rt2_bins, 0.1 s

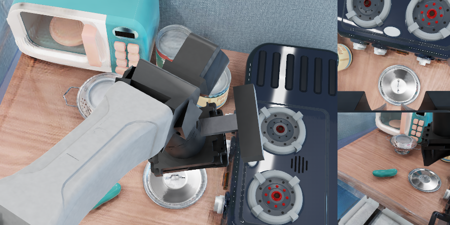R 298 -93 74, 20 -21 -96, -95 -27 -14, 23. Camera -11 -161 793, 47 10 -88, 21 -98 0

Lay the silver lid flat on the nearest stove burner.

0 128 127 122 130 132 127 173
